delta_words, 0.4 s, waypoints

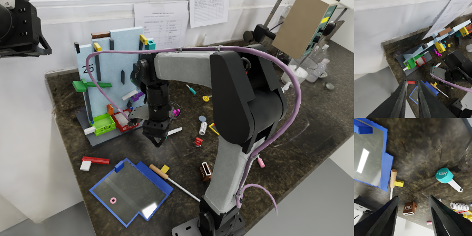R 49 506 361, 17 97 -14, 24 10 97, 48. L -221 257 358, 20 78 60, 95 -30 8, 17. Camera 597, 15 74 66, 98 -20 0

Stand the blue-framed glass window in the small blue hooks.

R left 28 up 6 near 23 tipnear 2 cw 34 tipright 2 close 5 L close 1
